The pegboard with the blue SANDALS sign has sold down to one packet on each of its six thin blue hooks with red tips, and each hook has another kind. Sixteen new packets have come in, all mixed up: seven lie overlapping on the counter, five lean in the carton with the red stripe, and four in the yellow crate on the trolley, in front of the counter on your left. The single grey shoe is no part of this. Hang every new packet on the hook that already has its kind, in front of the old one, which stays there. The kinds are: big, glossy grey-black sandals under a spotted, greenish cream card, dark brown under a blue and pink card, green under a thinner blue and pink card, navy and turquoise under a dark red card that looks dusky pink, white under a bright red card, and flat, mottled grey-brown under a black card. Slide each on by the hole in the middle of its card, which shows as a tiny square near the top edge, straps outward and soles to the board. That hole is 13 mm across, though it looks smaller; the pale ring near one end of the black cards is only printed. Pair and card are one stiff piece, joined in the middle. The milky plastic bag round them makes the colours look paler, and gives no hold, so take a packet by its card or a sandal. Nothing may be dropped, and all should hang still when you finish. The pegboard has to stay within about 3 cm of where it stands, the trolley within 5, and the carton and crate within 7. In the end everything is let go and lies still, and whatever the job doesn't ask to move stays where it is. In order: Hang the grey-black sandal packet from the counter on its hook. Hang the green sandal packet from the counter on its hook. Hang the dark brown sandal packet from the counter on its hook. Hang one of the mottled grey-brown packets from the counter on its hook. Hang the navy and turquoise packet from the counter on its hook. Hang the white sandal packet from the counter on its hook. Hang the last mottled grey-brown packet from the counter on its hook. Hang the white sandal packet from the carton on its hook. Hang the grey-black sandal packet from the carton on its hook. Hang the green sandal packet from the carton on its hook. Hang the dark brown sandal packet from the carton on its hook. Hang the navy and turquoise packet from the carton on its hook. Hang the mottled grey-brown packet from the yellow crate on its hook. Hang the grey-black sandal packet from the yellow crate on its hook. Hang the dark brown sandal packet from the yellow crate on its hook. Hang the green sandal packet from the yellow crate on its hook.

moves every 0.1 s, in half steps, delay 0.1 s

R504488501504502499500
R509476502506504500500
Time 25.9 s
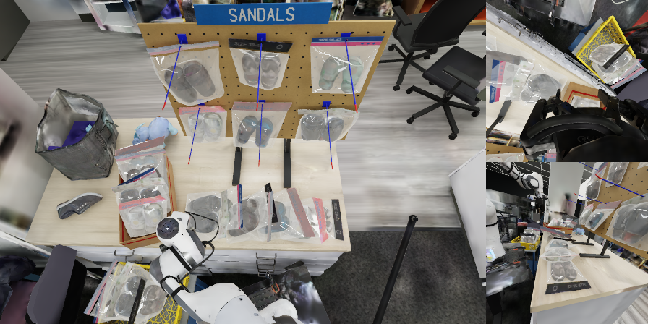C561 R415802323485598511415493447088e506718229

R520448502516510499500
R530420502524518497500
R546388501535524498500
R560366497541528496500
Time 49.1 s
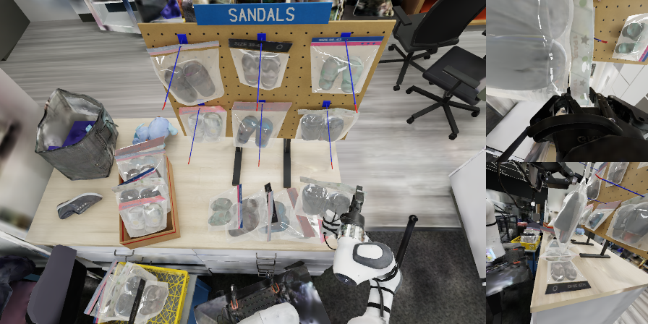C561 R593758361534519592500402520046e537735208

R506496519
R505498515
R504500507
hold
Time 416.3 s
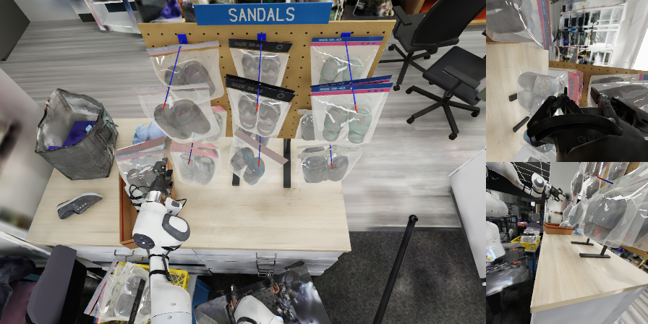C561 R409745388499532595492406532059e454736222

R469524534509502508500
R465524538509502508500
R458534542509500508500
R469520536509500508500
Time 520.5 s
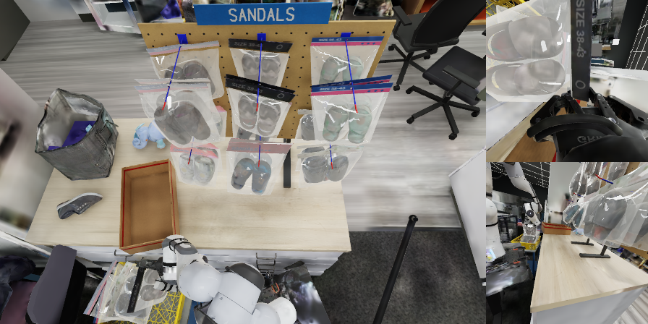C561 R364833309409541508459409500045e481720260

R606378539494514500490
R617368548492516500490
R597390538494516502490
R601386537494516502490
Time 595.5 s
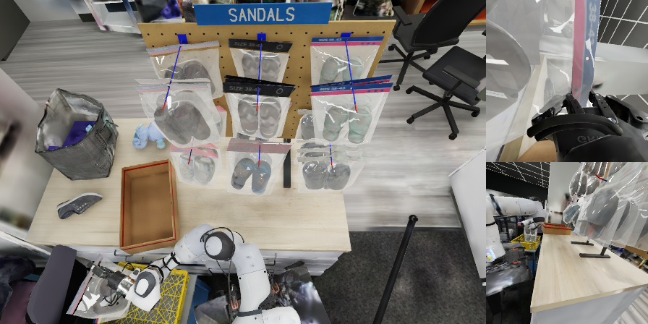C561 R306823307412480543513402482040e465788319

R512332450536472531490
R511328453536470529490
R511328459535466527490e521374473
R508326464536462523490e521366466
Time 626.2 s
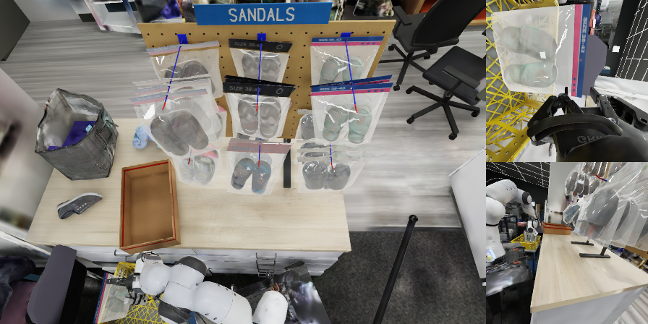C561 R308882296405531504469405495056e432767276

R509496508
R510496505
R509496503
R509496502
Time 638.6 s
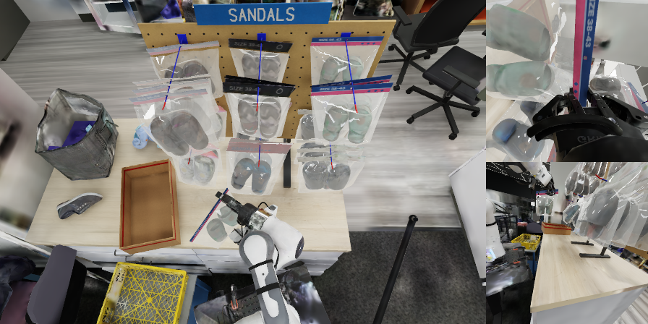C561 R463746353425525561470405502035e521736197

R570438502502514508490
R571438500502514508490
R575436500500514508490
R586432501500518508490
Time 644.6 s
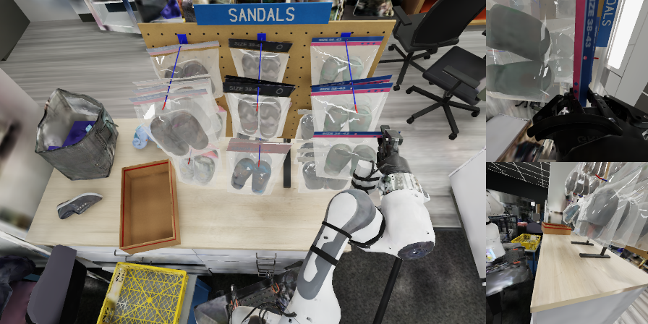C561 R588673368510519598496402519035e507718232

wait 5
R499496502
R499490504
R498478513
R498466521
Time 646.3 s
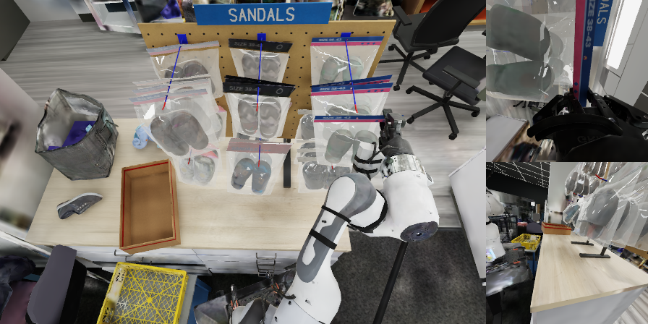C561 R588664375511519598495402519035e509717242

R500496506
R497496505
R497498503
R497498503
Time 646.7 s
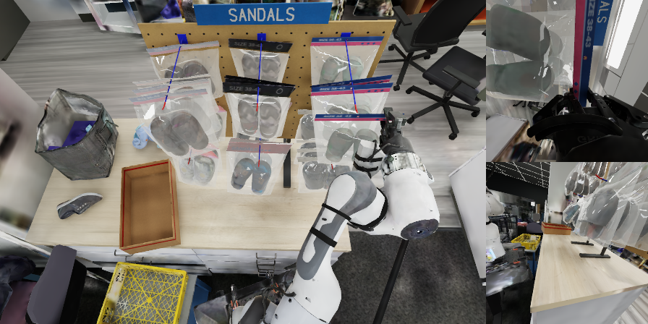C561 R588663376511519598495402520035e510717243

R497498505
R497498505
R497498503
hold
hold
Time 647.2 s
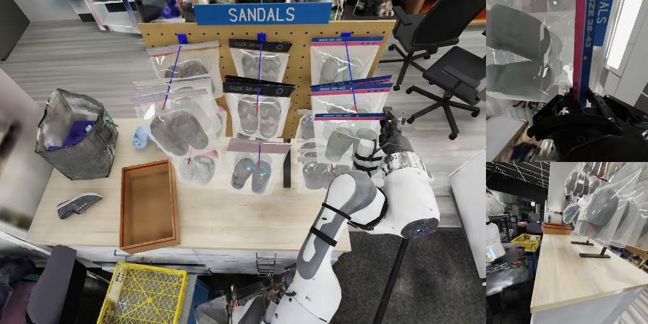C561 R588663376511519598495402520035e510717243

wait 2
R501500502
hold
R500498506
R501498510
R502498512
R502498512
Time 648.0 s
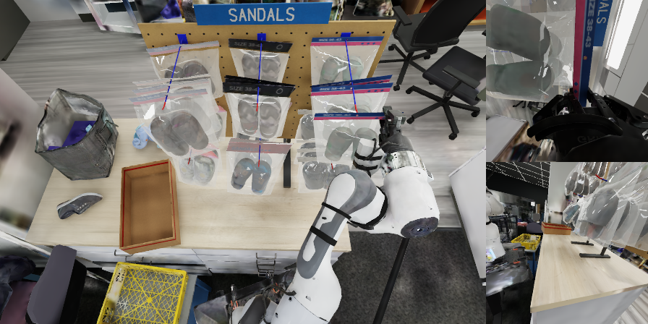C561 R588663377510519598495402520035e510717244

R502498512
R502496512
R503496511
R503496511
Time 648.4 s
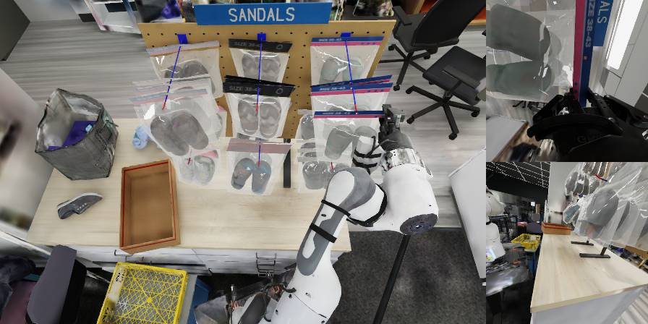C561 R588663378511519598495402520035e511717245

R503498511
R502498512
R502498512
R502500512
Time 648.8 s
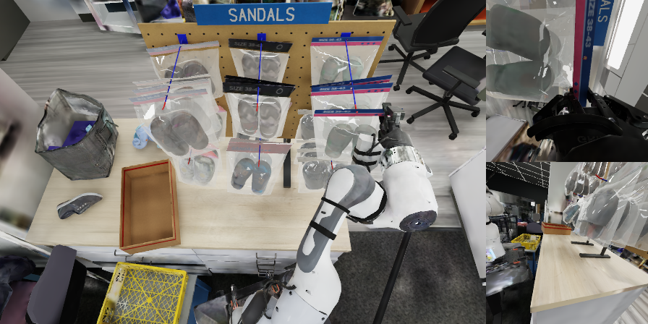C561 R588663380511520597495402520035e511717247

R502500512
R501500510
R502498508
R501496504
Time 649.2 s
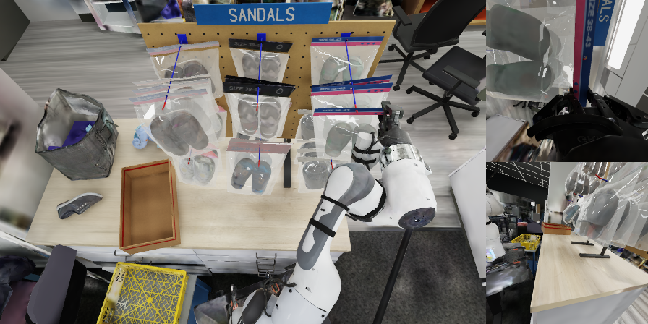C561 R588663381511520597495402521035e511717248

R501496502
R501496502
R501496502
R502496501
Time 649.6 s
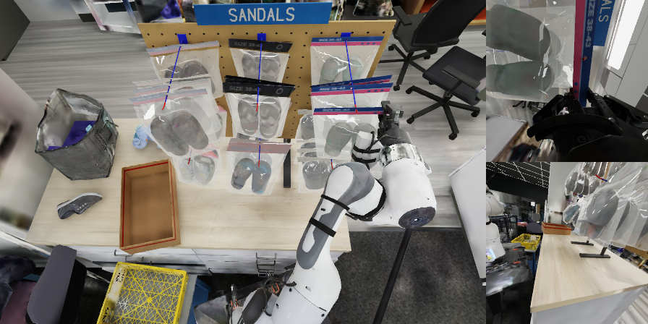C561 R588663381510520598495402520035e511717248

hold
hold
hold
hold
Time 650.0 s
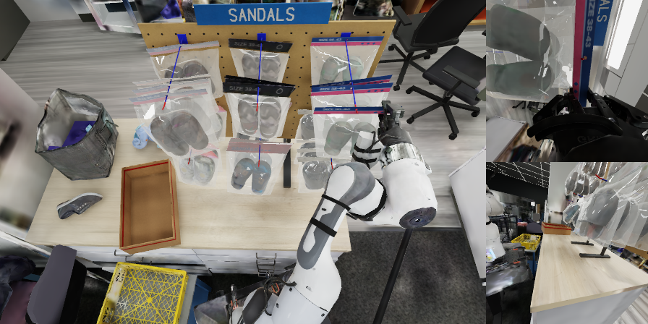C561 R588663382510519598496402519035e511717248

hold
R501502502
R502502506
R502506514
R502508520
R503508532
R504506543
R503502551
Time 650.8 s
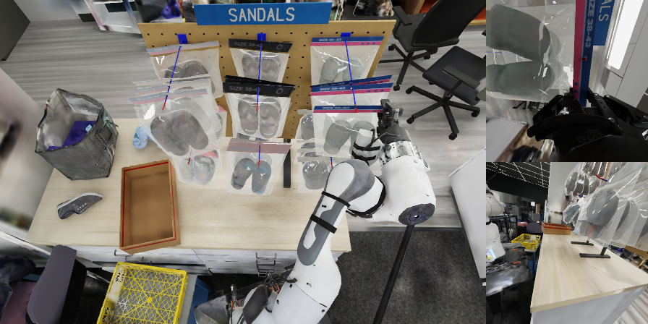C561 R589665385510520598497402520035e512717251

R505500559
R506498563
R509496564
R509494545
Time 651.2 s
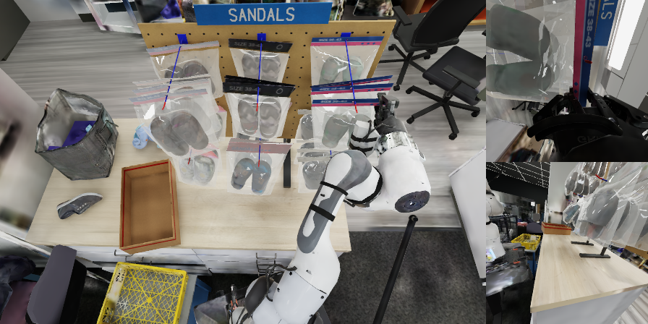C561 R588665392509520598496402520035e513718256

R509494543
R508496539
R507496538
R506496527
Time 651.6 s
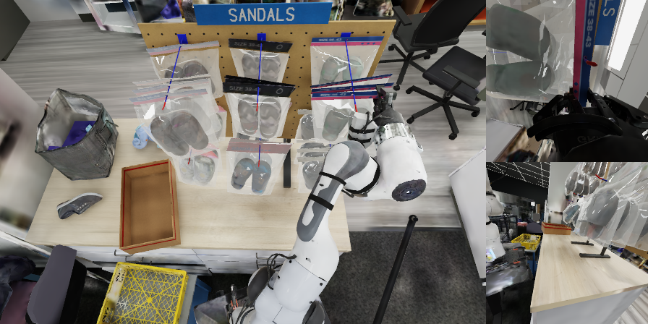C561 R589665398510519598495402519035e515719263

R507498525
R506500521
R506500521
R506502521
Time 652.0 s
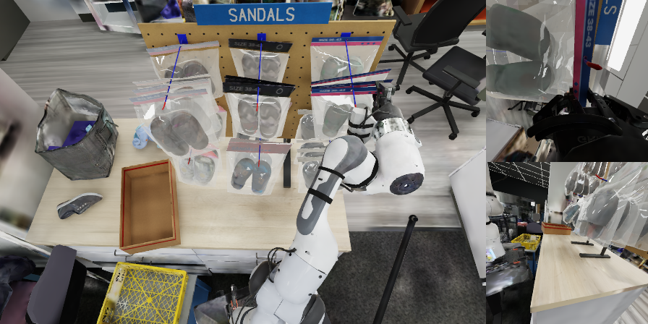C561 R589665402510518598494402519035e516720267

R507502515
R507504515
R507506515
R505506511497500505524
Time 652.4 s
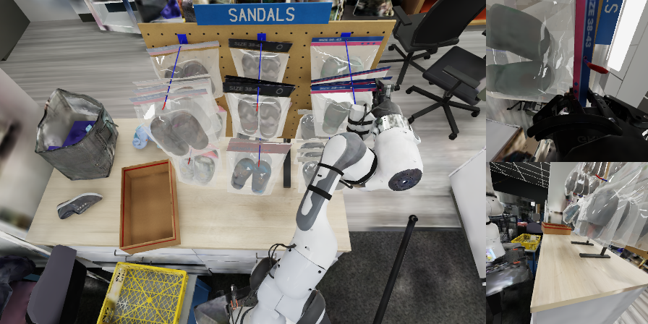C561 R589664404510518598494402519035e516721269

R506506507497500505524
R505506503497500505524
R506506500497502505517
R508508498497502505509
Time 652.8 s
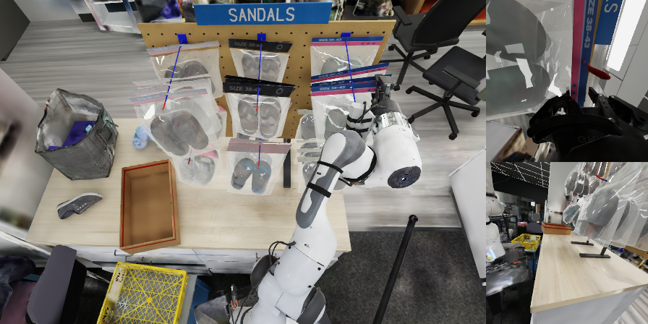C561 R589664406510517598494402518054e517722271

R509510495
R509510495
R507508496
R503506497
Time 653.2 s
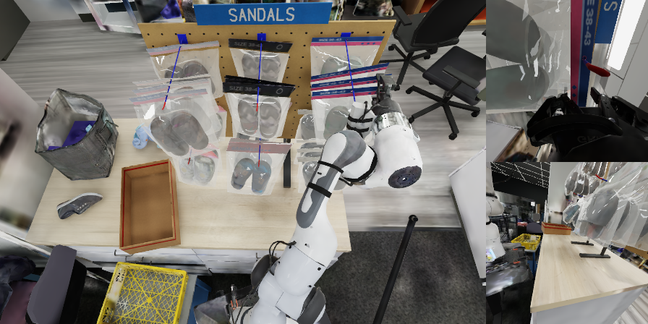C561 R590664406510518598496402518059e517722271

R502504499
hold
hold
hold
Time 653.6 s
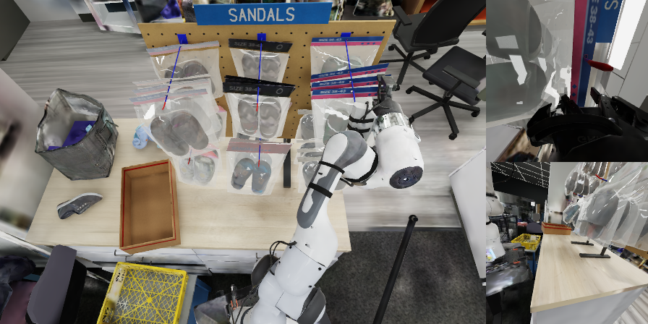C561 R590665406510519598496402519059e517722271

hold
hold
hold
hold
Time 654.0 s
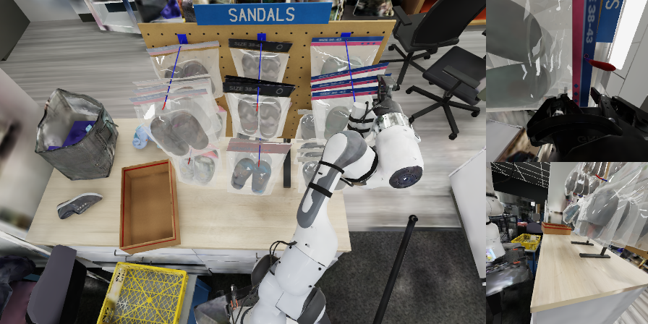C561 R590665406511519598496402519059e517722271

hold
hold
hold
hold
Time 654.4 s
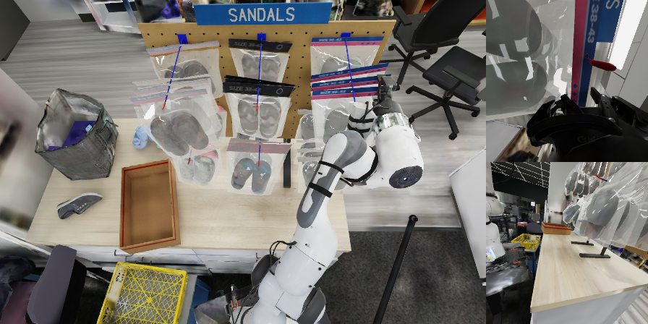C561 R590665406511519598496402519059e517722271

hold
hold
hold
hold
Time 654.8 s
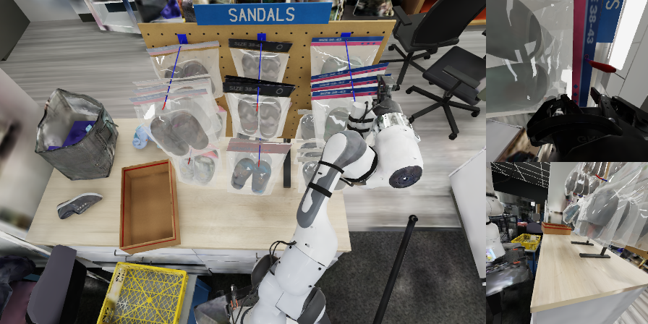C561 R590665406511519598496402519059e517722271

hold
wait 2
R499498490
R497498484
R496500459
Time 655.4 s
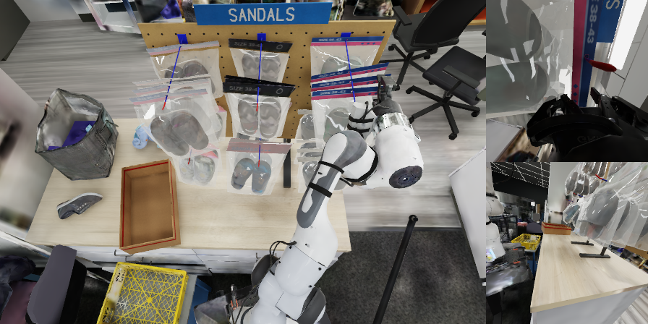C561 R590665405511519598496402520059e517721270

R494500437
R491504413
R484506396
R480510398
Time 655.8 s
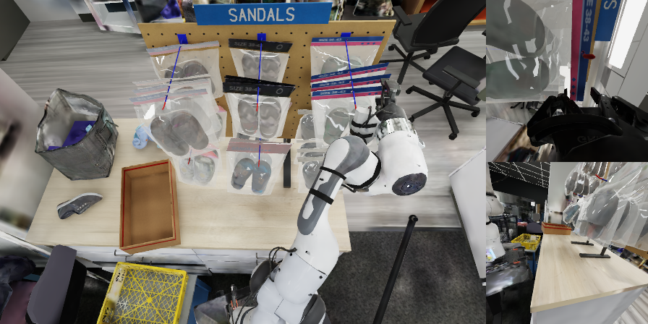C561 R591663398512519597496402520059e516720265

R477516394
R477520394
R477522394
R480522418
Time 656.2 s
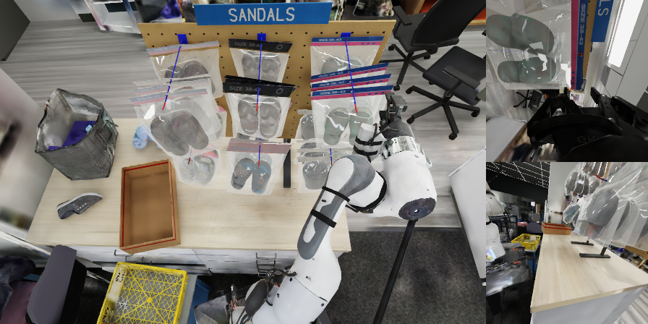C561 R590662384512519597498402520059e512717252

R482522418501496496500
R483524415
R486524410
R487522421
